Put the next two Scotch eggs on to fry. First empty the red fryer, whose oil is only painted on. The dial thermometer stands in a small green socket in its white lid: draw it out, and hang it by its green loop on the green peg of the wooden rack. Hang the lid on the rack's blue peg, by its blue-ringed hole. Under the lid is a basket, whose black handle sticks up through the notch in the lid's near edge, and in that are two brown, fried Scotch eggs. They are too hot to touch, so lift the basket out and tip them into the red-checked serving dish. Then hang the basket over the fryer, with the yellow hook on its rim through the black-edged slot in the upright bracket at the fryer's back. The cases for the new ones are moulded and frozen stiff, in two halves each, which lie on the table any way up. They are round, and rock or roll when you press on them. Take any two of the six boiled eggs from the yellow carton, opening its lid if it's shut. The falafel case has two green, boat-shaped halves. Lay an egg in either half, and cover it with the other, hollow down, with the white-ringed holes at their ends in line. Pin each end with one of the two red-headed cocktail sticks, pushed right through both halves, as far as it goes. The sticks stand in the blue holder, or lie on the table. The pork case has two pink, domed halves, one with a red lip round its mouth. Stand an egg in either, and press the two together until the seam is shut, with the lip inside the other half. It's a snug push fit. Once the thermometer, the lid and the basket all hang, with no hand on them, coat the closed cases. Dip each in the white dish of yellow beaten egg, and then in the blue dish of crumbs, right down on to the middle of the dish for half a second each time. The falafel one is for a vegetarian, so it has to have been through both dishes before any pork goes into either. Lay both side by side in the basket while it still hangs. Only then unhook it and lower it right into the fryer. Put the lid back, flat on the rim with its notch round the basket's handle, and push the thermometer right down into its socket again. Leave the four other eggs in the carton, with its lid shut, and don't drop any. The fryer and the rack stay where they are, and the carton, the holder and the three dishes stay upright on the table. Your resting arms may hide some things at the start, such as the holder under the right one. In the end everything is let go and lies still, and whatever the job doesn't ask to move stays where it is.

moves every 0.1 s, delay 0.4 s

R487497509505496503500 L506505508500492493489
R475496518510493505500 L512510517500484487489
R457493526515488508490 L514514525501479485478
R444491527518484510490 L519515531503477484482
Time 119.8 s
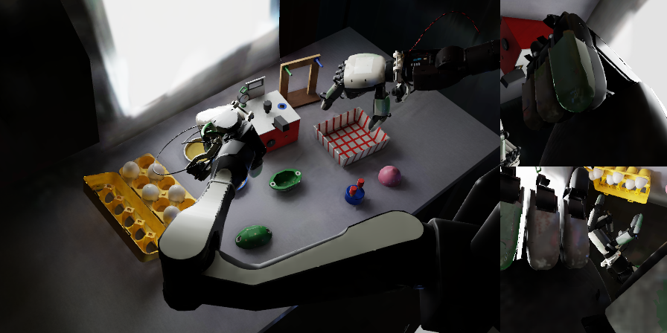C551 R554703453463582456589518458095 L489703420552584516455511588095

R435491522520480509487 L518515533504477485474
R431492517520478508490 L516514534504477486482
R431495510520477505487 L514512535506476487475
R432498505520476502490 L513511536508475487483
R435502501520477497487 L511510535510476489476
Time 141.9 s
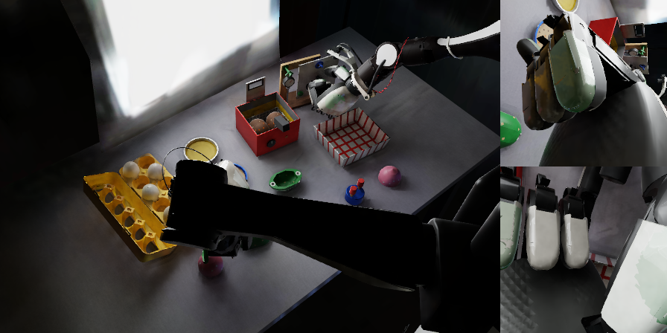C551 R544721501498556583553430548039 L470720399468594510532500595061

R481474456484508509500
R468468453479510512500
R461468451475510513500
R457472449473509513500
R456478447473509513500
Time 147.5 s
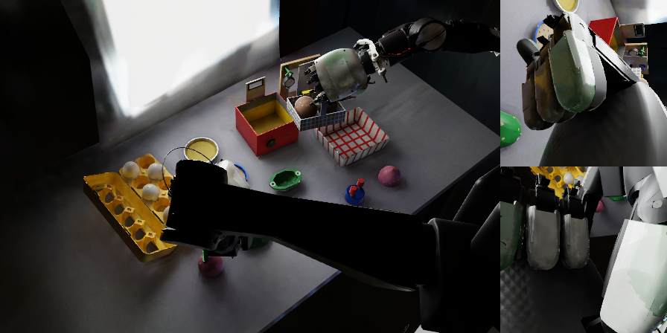C551 R544686445498600500597502526018 L470720399468594510532500595061

R524508526477510492490
R506493536474506496490
R497484535473503500490
R492487528471505502490
R492494527472509502490
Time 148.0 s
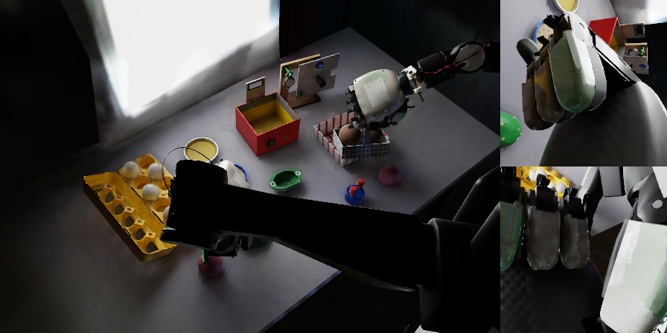C551 R564696440506596474600496508018 L470720399468594510532500595061

R494504530473514500490
R497510533474517499490
R502514529475516499490
R506516523475515500490
R509517522477515501490
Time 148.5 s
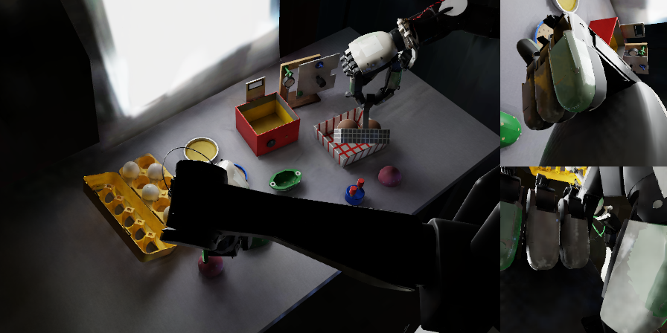C551 R562690454495573432600503495018 L470720399468594510532500595061

R511517524480515501490
R512516521482514502490
R512516517483513503490
R512516510483511504490
R512517505484510504490
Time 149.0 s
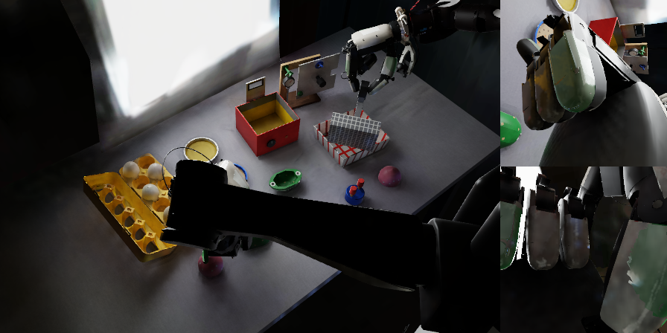C551 R562694466469540413595502468018 L470720399468594510532500595061

R515518506486511505490
R518518508487512505490
R521521512486512504490
R522524514484512503490
R519526511482510502490
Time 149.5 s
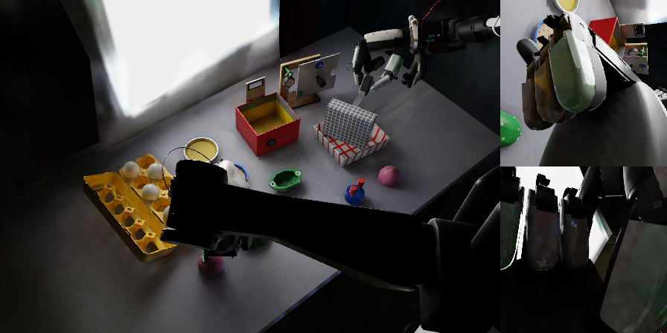C551 R566697473446511416584502446018 L470720399468594510532500595061

R517528507480508502490
R517527505480508503490
R518527504480508503490
R515522501486505502490
R511517499492503501490
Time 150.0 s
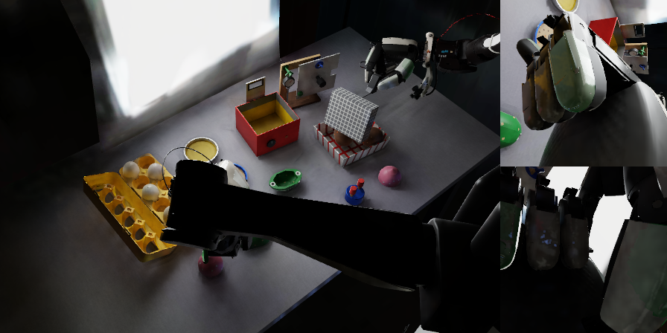C551 R574703481430483431571491430018 L470720399468594510532500595061

R506511498496501500490
R504508498
R502506498
R502505498
R502505498
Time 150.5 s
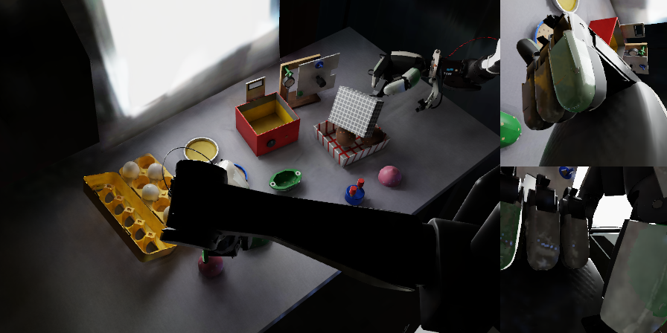C551 R579709483426464444565479427018 L470720399468594510532500595061

R502505498
R502505499
R502505499
R501505499
R501504498
R501504498
R501504498
R501504499
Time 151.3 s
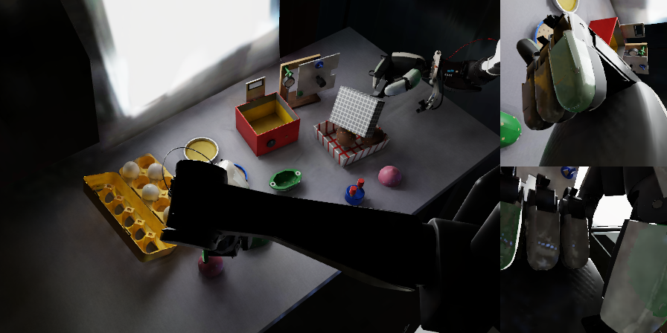C551 R579709483426464444566479427018 L470720399468594510532500595061

R501504499
R501504499
R501504499
R501504499
R501504499
R501504499
R501504498
R501503499
R501503499
R501503499
R501503499
R501503499
R501503499
R500502499
R500502499
R496493497504500495490
R492483495507500490490
R489470494509500486490
R487460497511501486490
R486455498511501487490
R486453498510502489490
